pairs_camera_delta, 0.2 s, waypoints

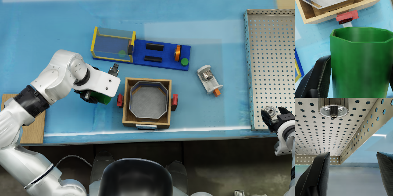R 359 37 886, -10 -49 87, -99 15 -3, 47. L -125 -16 820, 25 32 91, -34 91 -22, 52. Camera 955, 0 -24 -97

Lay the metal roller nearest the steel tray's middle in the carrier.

R: position x=+13 y=+11 z=+2 rotation rx=-0.3 ry=+0.2 rz=+0.8 grip=-1 | L: position x=+0 y=+0 z=+0 grip=-11
